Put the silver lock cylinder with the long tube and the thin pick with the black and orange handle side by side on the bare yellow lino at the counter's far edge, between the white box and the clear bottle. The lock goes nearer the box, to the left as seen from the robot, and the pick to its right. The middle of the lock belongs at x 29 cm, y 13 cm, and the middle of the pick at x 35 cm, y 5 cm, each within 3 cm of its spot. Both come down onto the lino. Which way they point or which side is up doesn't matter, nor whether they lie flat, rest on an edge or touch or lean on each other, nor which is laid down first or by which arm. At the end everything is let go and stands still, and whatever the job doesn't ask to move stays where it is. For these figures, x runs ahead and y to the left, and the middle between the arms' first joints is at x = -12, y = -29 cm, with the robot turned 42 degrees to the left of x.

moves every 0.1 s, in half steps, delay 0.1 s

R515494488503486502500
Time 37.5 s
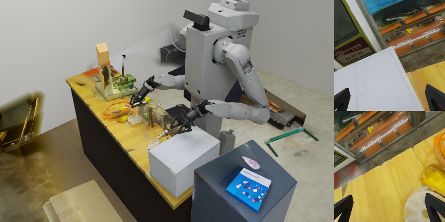C534 R439785681433559455477540589089e567783754 L510758579423538449458531585089e644778648

R533490479507474505495
R548486472512464508491e449488618
R557486473513464509493e436482633
R567488466514458512494e425476638
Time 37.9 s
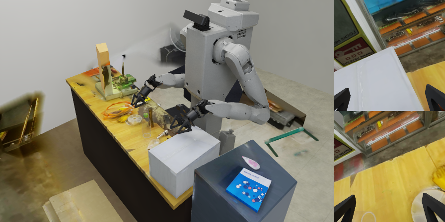C534 R444783676439558447462537585081e563782763 L510758579423538449458531585089e644778648

R576484460514456515496e419470633
R563490468512464511500e425470611
R568492464510462510495e419468602
R569492462511462512495e414466591
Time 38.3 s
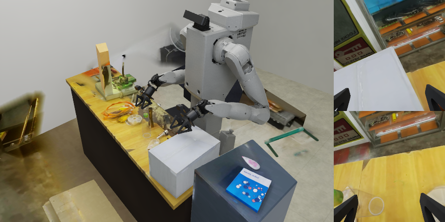C534 R454781669447559439444530577076e552779780 L510758579423538449458531585089e644778648

R555494472508470510500e423470574
R554494471508470510495e420470561
R555498469510468510495
R540498477507476507500
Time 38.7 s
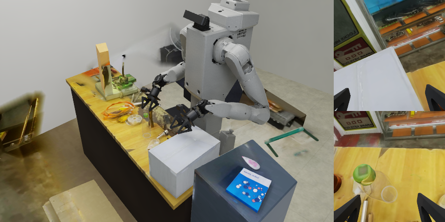C534 R467780662458560432427522564069e538774793 L510758579423538449458531585089e644778648

R540500477507476507495e422476529
R552506470510468507495e402472527
R542506478508472506500e408470525
R524504482510476507500
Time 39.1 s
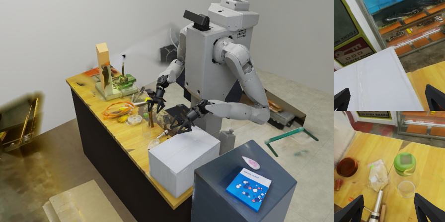C534 R478781656471562427415518549063e525770796 L510758579423538449458531585089e644778648

R537512477514472507500
R560524468516462501491e399476489
R542526473517464504491e385470484
R526534479522462507492e378466477
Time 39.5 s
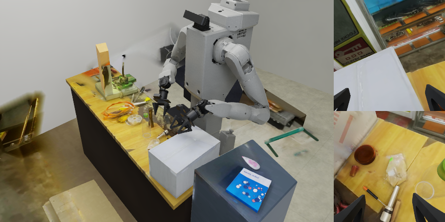C534 R489783650485566427406514532056e511768795 L510758579423538449458531585089e644778648

R527538478524460507500e382470463
R535542478525458505493e377464453
R533546479528456505495e360450446
R524550482530454506493e338430436
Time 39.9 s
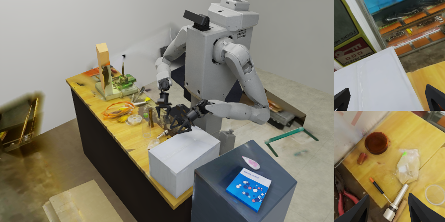C534 R494787646497573432401509515047e495764790 L510758579423538449458531585089e644778648

R520558485533452508495e321412422
R519566486538446509493e306394404
R517572490542442509495e294374384
R512580493547436513493e283356364
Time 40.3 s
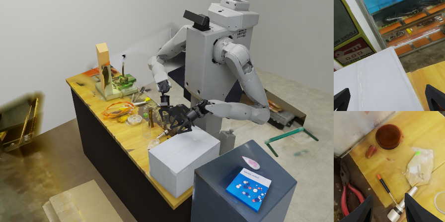C534 R499791643505577437400508501038e482759784 L510758579423538449458531585089e644778648

R507590497551432518495e276338342
R500598500556424521493e273320321
R493604503558418525500e273304300
R484610506559412531500e282296287
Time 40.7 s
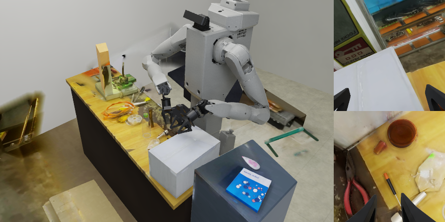C534 R503794640513581443401507488029e471754777 L510758579423538449458531585089e644778648

R477612509560408536500e294294277
R467606516556416535500e313304295
R458608520553422536500e335320313
R448606523550430537500e357336330
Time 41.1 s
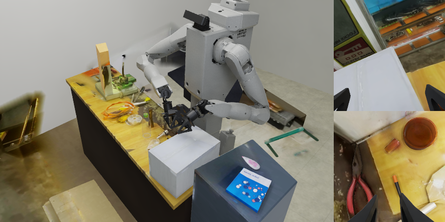C534 R508798638520585450404507473028e461748767 L510758579423538449458531585089e644778648

R443602524544438535500e378354349
R438594523541448533500e397374367
R437588522535456531500e417394388
R439576519530464527500e436414406
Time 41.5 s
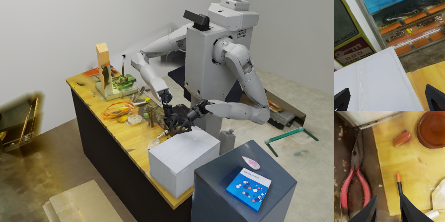C534 R509805638522590462409505458028e452740756 L510758579423538449458531585089e644778648

R445562513523472523500e455436428
R454540507515482517500e471456451
R468518497508492510500e485478475
R485502494
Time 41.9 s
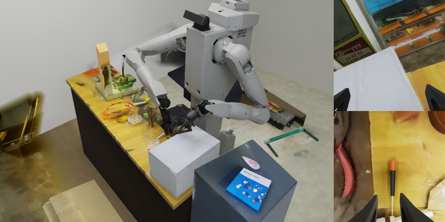C534 R503814640517595475416500446028e445731746 L510758579423538449458531585089e644778648

R496504502
R500508507
R500508507
R498508506
R499506504
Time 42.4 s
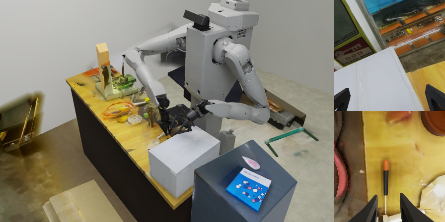C534 R502813639516595475416500446028e445730744 L510758579423538449458531585089e644778648

R498502503
R499500502
hold
R503516499
R507532497500502500500
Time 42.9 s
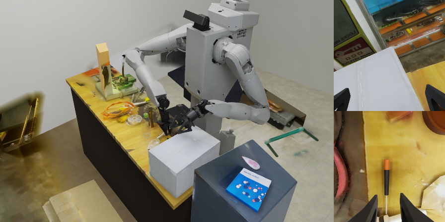C534 R502814639516596475416500446028e445731745 L510758579423538449458531585089e644778648

R509542497e522538503
R515540496498502499500e525542505
R515532496
R509524497
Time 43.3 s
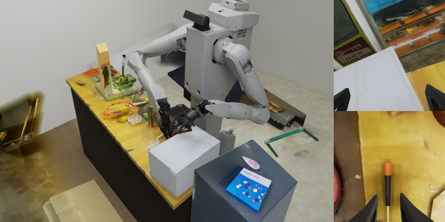C534 R503822640516596476415501447028e448737745 L510758579423538449458531585089e644778648

R502514489
R501510488e512520501
R500508490e514522505
R502514497
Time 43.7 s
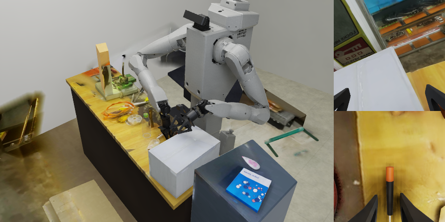C534 R503824638516596475415500447028e450739745 L510758579423538449458531585089e644778648

R506510502500500500472
R506510502501500498472
R497510498499500504487
R494510498498500506492
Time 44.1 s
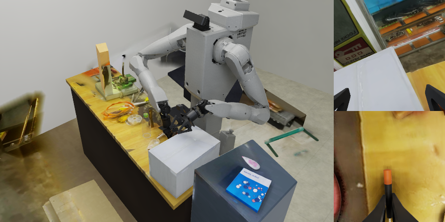C534 R505824638518595476415503448008e451740745 L510758579423538449458531585089e644778648

R492508497497500505492
R494508498498500503492
R494498498
R494488498
R497472493
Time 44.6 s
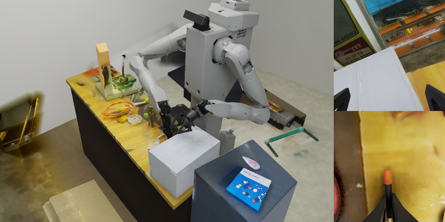C534 R505824638517596476415502448008e450740744 L510758579423538449458531585089e644778648

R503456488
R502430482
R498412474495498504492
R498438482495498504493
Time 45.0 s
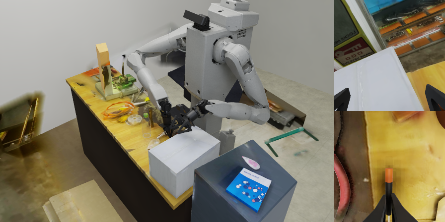C534 R505817639517596477414503449004e446733742 L510758579423538449458531585089e644778648

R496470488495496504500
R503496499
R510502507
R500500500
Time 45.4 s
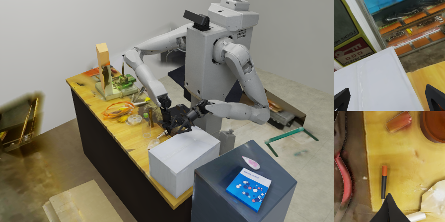C534 R504812637515596476415500447000e443727739 L510758579423538449458531585089e644778648

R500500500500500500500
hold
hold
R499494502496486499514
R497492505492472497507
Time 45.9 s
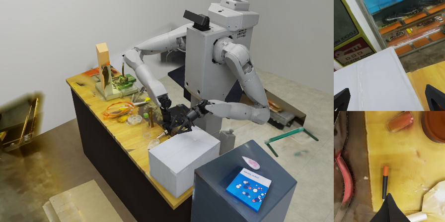C534 R505812637517596476416501446001e443726739 L510758579423538449458531585089e644778648

R483484503491466499506e491480520
R478480497488466499500e495490528
R484488509491464499500
R487492515494462498500
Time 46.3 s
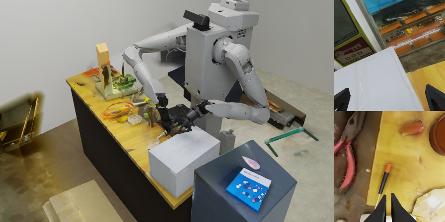C534 R504809639524594476432498426006e441723741 L510758579423538449458531585089e644778648

R482488512496462499508e494486515
R474482502493464500508e495490514
R478486507494464501508
R482488512496462502505
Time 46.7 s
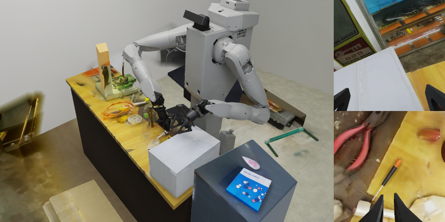C534 R502808642532593481456497410014e440720744 L510758579423538449458531585089e644778648

R483486510498460503506e497494501
R484486506497462505505e501502503
R487490508498462506506
R492496519501462506505
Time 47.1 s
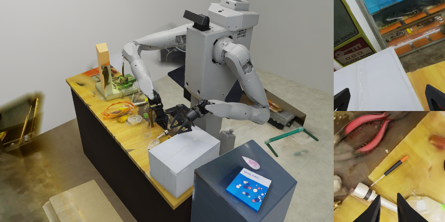C534 R499805644534594489484494402021e439718744 L510758579423538449458531585089e644778648

R489492512499462509507e503508499
R488486504497462512505e508520503
R501496513497464512506
R509508533504462512500
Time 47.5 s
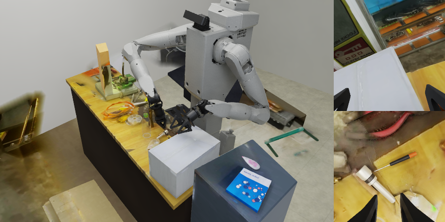C534 R495803647528596497511493401029e439718743 L510758579423538449458531585089e644778648

R508500520498462513506e509520501
R504490505493462517505e511532505
R512500511494462515507
R521516533500462514505
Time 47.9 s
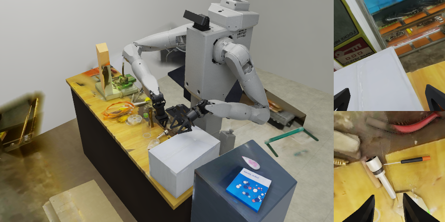C534 R495804650515599501537495407036e440720743 L510758579423538449458531585089e644778648

R514508519495462514506e512530511
R508496506493462514500e518540517
R510504507492462509500
R515516525498462506500
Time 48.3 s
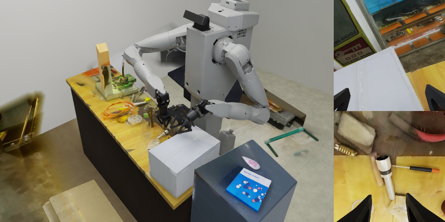C534 R496805653504600501561498421042e442724744 L510758579423538449458531585089e644778648

R507514512498476503500e517534521
R501506496496490502500e525548527
R504514501e530552527
R515528517504496498500
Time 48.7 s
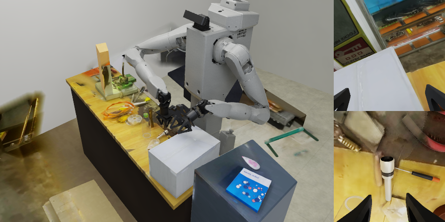C534 R496806653500600498572499430042e444729747 L510758579423538449458531585089e644778648

R508524510
R495514497499496502500e525538520
R493504493e524536519
R507510505e519526515
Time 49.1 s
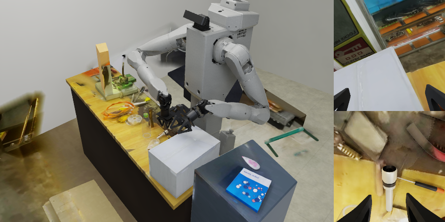C534 R496810654500600499573499432042e447734749 L510758579423538449458531585089e644778648

R512514515
R501504503
R495498497
R495498497
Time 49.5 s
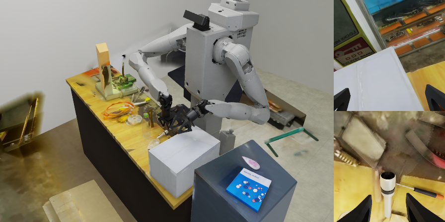C534 R498812656501600500574499432042e449738751 L510758579423538449458531585089e644778648

hold
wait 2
R498514499
R499530497
R499540497e533544515
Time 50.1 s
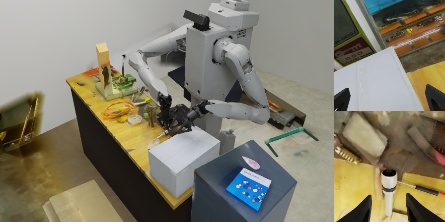C534 R497813655500600500573500432042e450738751 L510758579423538449458531585089e644778648

R509542501e540554520
R514540507e537548520
R515536513
R513520506
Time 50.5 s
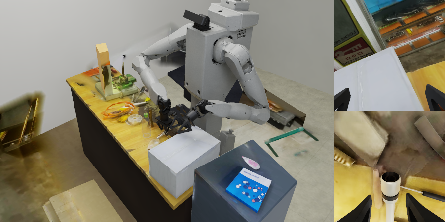C534 R496819655500600500573500432042e455745753 L510758579423538449458531585089e644778648

R504508498
R503502495498502499460e513514506
R504502498498502499460e512514508
R508506503501500498472
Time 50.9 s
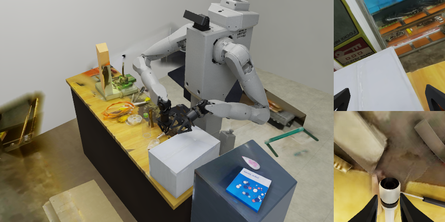C534 R496820654500600499573499432025e456747754 L510758579423538449458531585089e644778648

R510508507501498498478
R507506507501500498478
R507504507501500498478
R508480506
R507456505
R503430499
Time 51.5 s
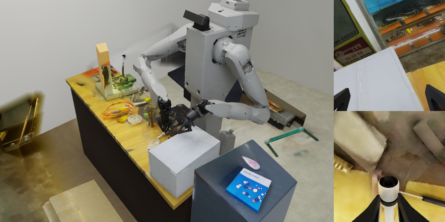C534 R497819656501600501573499432022e457747754 L510758579423538449458531585089e644778648

R492414490
R487436484495500504490
R489470488
R496490492
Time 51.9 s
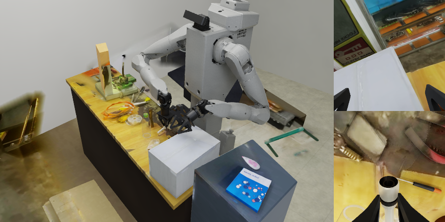C534 R497808656501600501574499432022e454744755 L510758579423538449458531585089e644778648

R499494494
R496492495
R498494496
R499494494
R498496496
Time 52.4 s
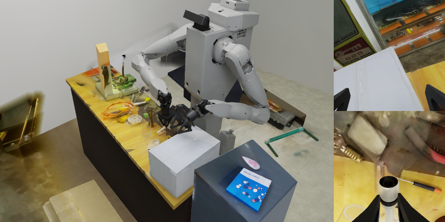C534 R498808656501600501574500432022e454744754 L510758579423538449458531585089e644778648

hold
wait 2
R500496471500514500490
R499492444500528500490
R497492423500532500490
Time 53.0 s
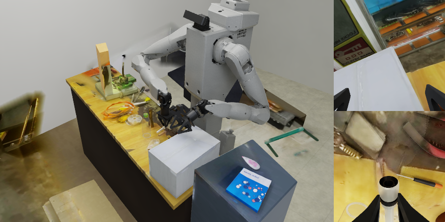C534 R497807653500600500568500427022e454744752 L510758579423538449458531585089e644778648

R495496422502532501490e497502418
R494502445503524502490e489490434
R479496442502524504490
R467496434503530502490
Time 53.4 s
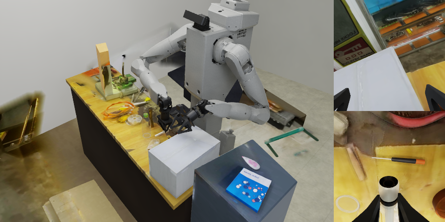C534 R496806640500600501552501415022e454746738 L510758579423538449458531585089e644778648

R471502446503524502490
R476502447500524500490e490478447
R469502445501530498490e487472445
R457500449502526504500
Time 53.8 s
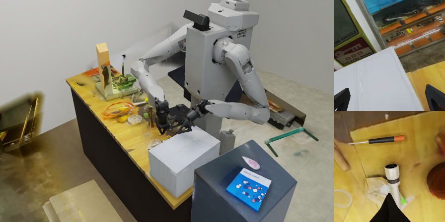C534 R492806629501600503535502406000e454745729 L510758579423538449458531585089e644778648

R451498447501526503500
R500500500500500500500
R500500500500500500500
R499502504
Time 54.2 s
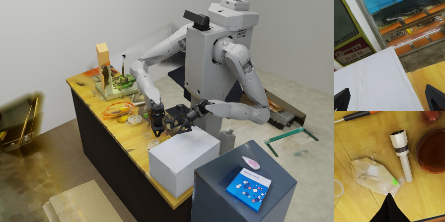C534 R487804622499600502524502403000e454742724 L510758579423538449458531585089e644778648

R487504494
R495502497
R496504499
R496504499
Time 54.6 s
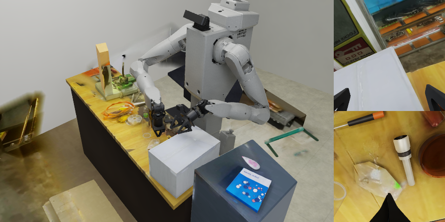C534 R487805622500600502523502403000e454743724 L510758579423538449458531585089e644778648

R496504499
R497502501
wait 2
R510504500495490497540
R520508499493482493540
